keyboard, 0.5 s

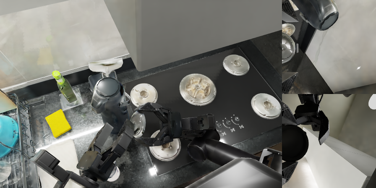R -12 553 202, -81 -56 -19, -4 -27 96, 78. L -53 525 203, 42 11 90, 61 -77 -19, 101. Camera 861, 0 88 48, 100 0 0

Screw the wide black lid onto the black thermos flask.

R> a5 r4 s2 j2 x40 L> d4 f3 w1
